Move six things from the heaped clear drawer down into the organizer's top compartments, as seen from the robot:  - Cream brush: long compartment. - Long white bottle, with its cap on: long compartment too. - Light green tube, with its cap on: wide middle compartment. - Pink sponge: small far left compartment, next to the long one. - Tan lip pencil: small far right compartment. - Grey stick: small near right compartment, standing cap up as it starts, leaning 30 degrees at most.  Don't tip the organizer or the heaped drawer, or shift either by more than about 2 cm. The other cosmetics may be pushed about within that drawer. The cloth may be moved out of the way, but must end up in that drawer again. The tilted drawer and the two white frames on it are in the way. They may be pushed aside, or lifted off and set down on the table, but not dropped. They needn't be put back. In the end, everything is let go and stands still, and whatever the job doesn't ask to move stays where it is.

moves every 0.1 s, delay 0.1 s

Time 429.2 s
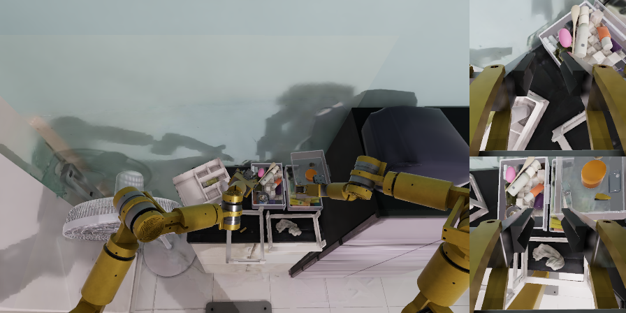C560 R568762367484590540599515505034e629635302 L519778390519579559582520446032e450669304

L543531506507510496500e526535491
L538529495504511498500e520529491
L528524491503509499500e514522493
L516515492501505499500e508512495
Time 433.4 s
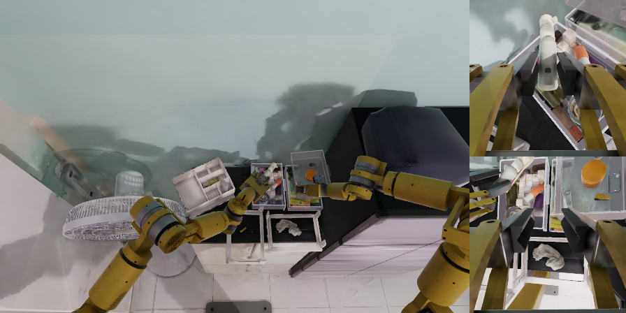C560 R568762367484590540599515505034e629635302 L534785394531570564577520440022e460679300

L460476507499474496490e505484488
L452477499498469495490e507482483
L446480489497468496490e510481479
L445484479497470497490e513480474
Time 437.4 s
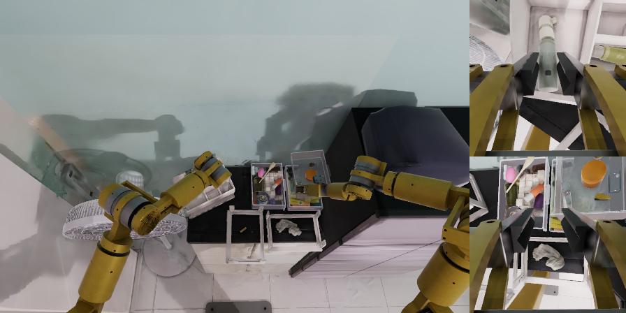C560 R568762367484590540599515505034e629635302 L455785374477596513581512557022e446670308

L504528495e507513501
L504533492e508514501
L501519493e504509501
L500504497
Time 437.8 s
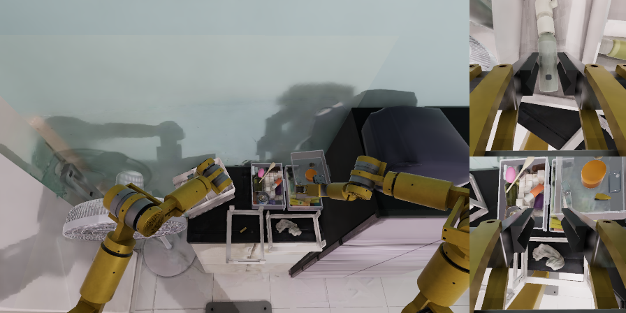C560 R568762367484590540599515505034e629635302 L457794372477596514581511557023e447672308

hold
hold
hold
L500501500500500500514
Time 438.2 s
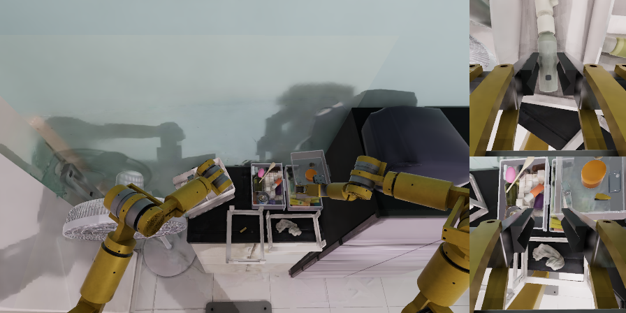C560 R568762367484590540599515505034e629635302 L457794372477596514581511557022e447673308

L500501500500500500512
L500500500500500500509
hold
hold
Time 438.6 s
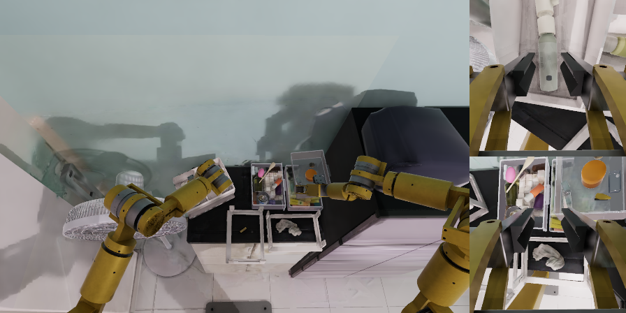C560 R568762367484590540599515505034e629635302 L457794372477596514581511557032e447672308

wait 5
L500480501e498491498
L501443502e493474492
L503434502e492470490
L503465503e496484494
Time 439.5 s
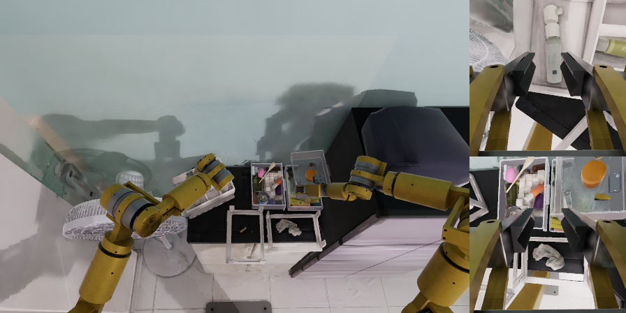C560 R568762367484590540599515505034e629635302 L457777372476596514581512557032e446667306

L501490502
hold
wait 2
L500500500500500500492
L500500500500500500492
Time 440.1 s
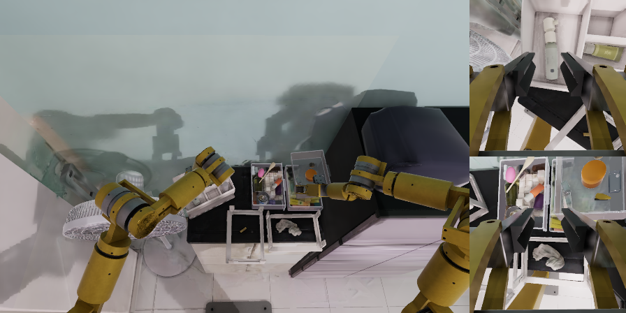C560 R568762367484590540599515505034e629635302 L457775372476596514581512557031e445664305

L500500500500500500484
L500501500500500500490
L500500500500500500494
hold
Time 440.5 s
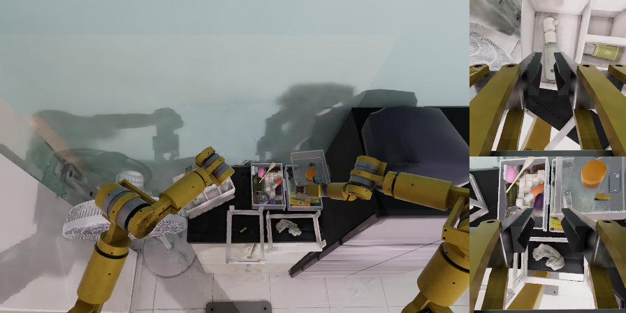C560 R568762367484590540599515505034e629635302 L457775372476596514581512557015e446664304

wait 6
L517500508505506501500e509501494
L554501518514519503500e525503482
L567502514514522502500e528504478
L536502500505512501500e515503488
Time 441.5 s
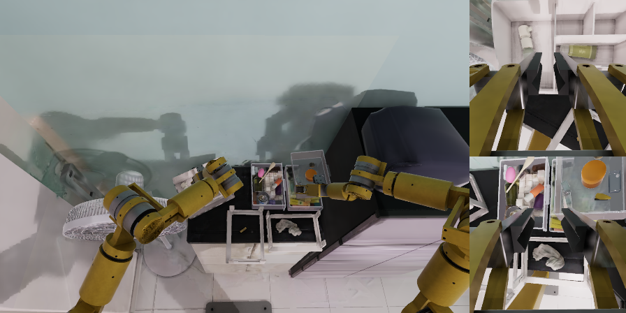C560 R568762367484590540599515505034e629635302 L475776377480593532591506541015e450664301

L508500499501503501500
hold
hold
hold
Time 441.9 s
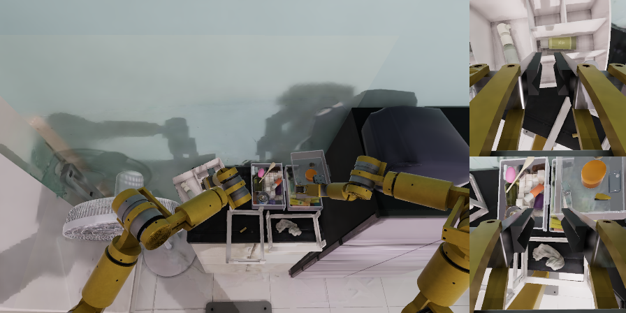C560 R568762367484590540599515505034e629635302 L476776377480592533592506539015e454666299

L504502505502502500500e500501500
L516507519505509500500e502508503
L533514533508517500500e504516505
L551520538511524499500e506524507
L567525533511530498500e506527507
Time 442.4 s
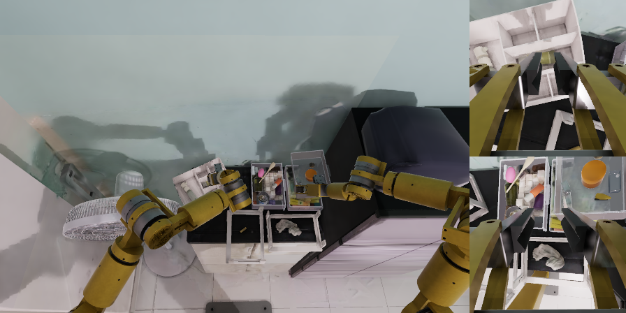C560 R568762367484590540599515505034e629635302 L490779392490587549599502517015e455672301

L578527520510533499500e506530507
L581527504509532498500e506530505
L579527489507531497500e505527504
L561522483504524498500e503521502
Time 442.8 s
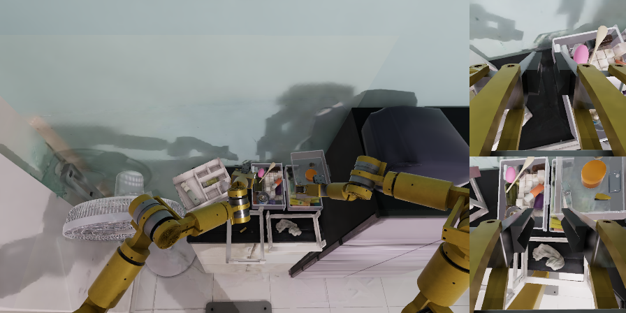C560 R568762367484590540599515505034e629635302 L524787397520578560595499469015e457682303

L537515485502515499500e503515501
L514507493501505500500e501506500
L502502498
hold
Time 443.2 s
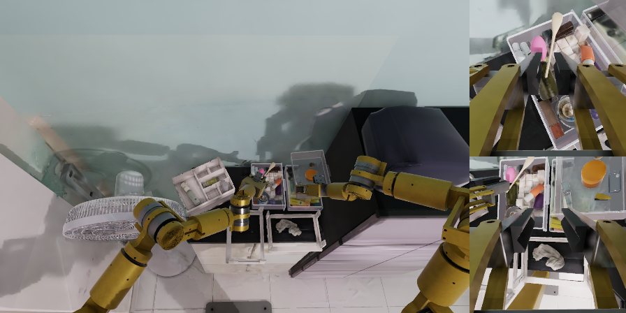C560 R568762367484590540599515505034e629635302 L533791393528577558590500456015e458687303

hold
hold
L500508502e499508502
L501522506e501522503
L500527504e502526502
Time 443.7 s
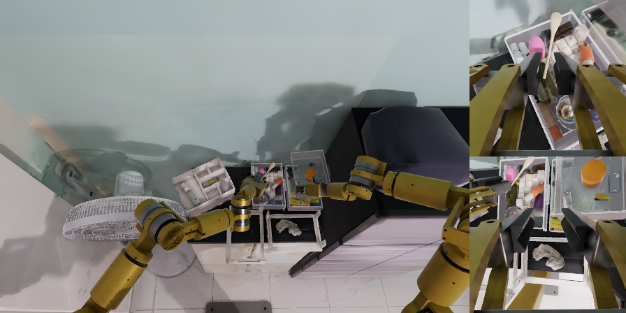C560 R568762367484590540599515505034e629635302 L534794395528576558590500456015e458689304

L499518500e500514501
L500506499
hold
hold
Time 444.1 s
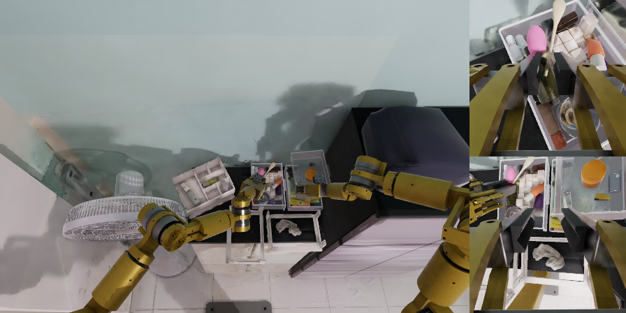C560 R568762367484590540599515505034e629635302 L534799395528577558590500457015e459695304

hold
L500500500500500500495
L500500499500500500495
L500500500500500500492
L500500500500500500494
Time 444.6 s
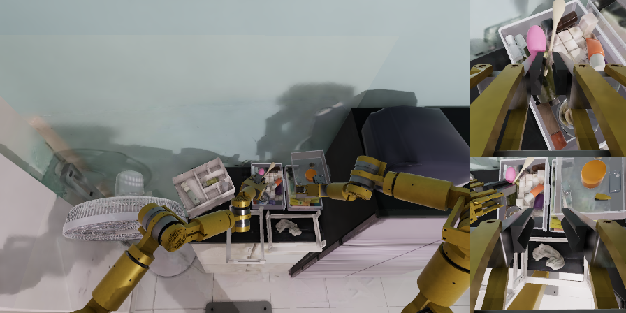C560 R568762367484590540599515505034e629635302 L534799394528577558590500457007e459695304

L500501499499500499495
L500500500500500500495
L500499500
hold
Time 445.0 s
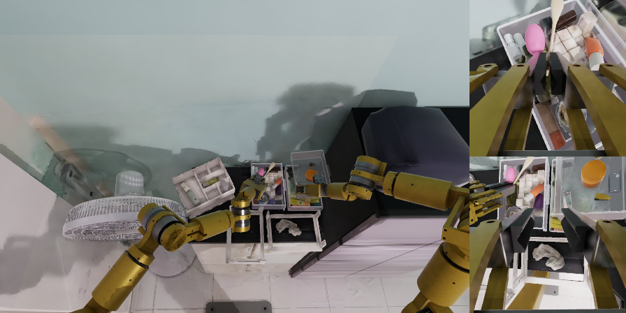C560 R568762367484590540599515505034e629635302 L534799394528577557590499456004e458695304

L500500501500500499504
hold
hold
hold
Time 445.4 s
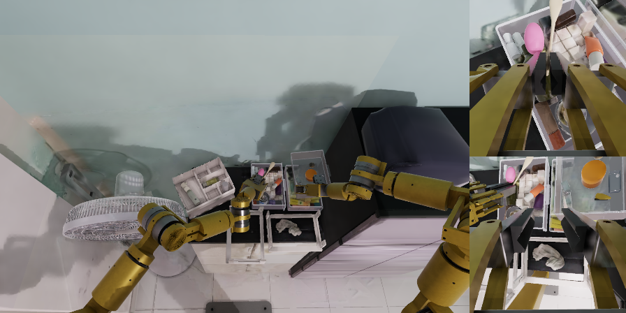C560 R568762367484590540599515505034e629635302 L534800394529577557590499456004e458694304

hold
L499495499e499494501
L498483496e497479500
L494470493e495462498
L490462491e494452495
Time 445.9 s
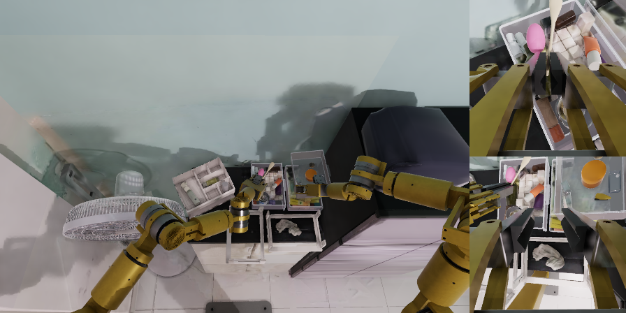C560 R568762367484590540599515505034e629635302 L533795391528577557590499457004e457687304

L487463492e493455492
L490474497e495470494
L495487500e498487497
L499496500
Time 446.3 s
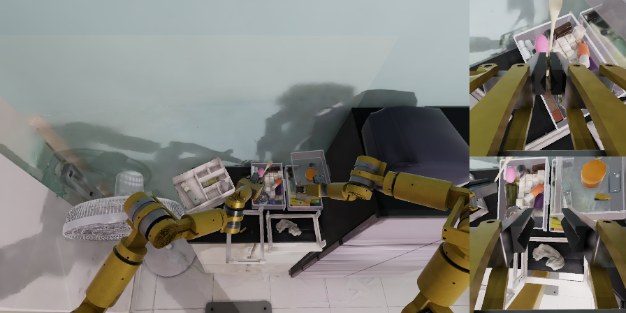C560 R568762367484590540599515505034e629635302 L529785389529577557590499456004e456675302

hold
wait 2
L495497502499498500500e499499500
L483489503499490500500e500492496
L468479502498481500500e502484490
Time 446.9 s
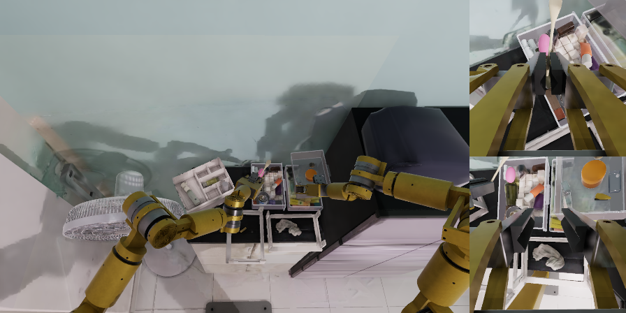C560 R568762367484590540599515505034e629635302 L526784389526577558592499460004e456673301

L457473496497476501500e503477484
L451471487496473501500e503474481
L451472477495474501500e503474479
L456476471495477501500e502476479
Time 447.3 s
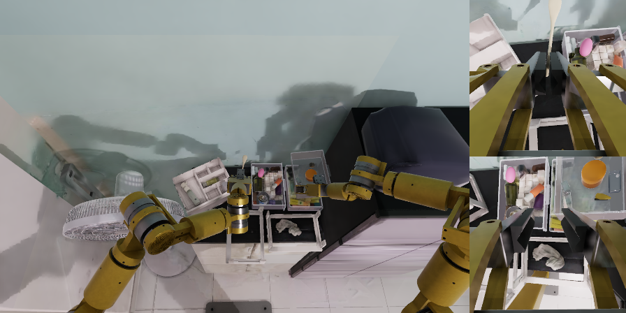C560 R568762367484590540599515505034e629635302 L504773384500582557600499501004e456664295

L466481472496481501500e502481483
L480487481497489501500e501489489
L494495492499496500500e501495495
L500498499
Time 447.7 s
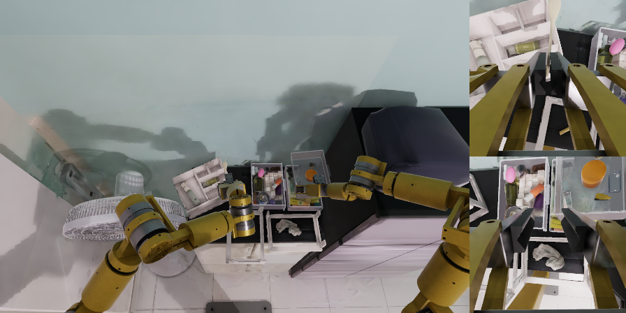C560 R568762367484590540599515505034e629635302 L494768376488585552598501520004e457658290

hold
hold
hold
L490499503498497500500e496500504
L466496508494488500500e488502515
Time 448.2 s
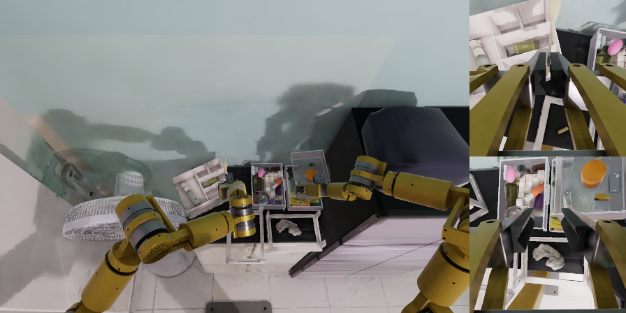C560 R568762367484590540599515505034e629635302 L493768375488585551598502521004e455658292

L443495508488479498500e478504527
L432499500481475496500e471507534
L436501491478477494500e468510535
L454503486481482492500e471510529
